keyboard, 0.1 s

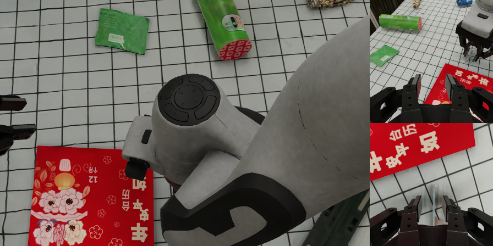R 4 843 270, 0 100 0, 28 0 96, 30. L -232 663 317, 67 66 33, 42 3 -90, 36. Camera 871, 0 91 42, 100 0 0

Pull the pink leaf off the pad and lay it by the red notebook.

L> x1
